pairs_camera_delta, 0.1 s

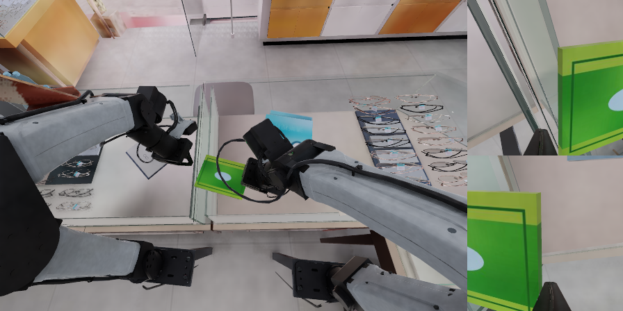R 54 73 521, -25 26 93, 93 35 15, 0. L -133 18 550, 39 43 81, 87 11 -48, 0. Camera 541, -4 -43 -90

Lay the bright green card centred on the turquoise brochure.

R: position x=+0 y=-1 z=-2 rotation rx=+0.4 ry=-0.3 rz=+0.1 | L: position x=-3 y=+3 z=+1 rotation rx=-0.1 ry=-0.7 rz=+0.0
